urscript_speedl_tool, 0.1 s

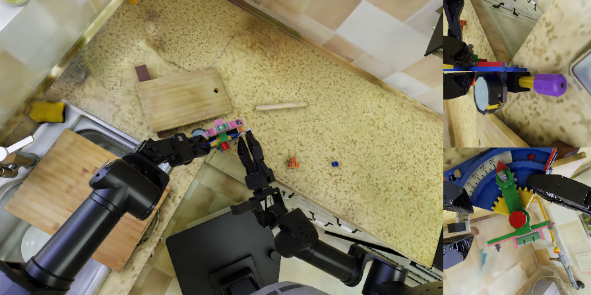R 175 694 170, -34 -1 94, 36 -92 12, 30. L 57 716 151, 65 71 28, -39 -1 92, 6. Camera 799, 14 97 19, 99 -14 0

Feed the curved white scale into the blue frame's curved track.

speedl(in_tool([-0.037, 0.009, 0.001, -0.03, 0.09, -0.22]), a=5) # right
rq_move(167) # right
speedl(in_tool([0.000, 0.000, 0.000, 0.00, 0.00, 0.00]), a=5) # left
rq_move(255) # left
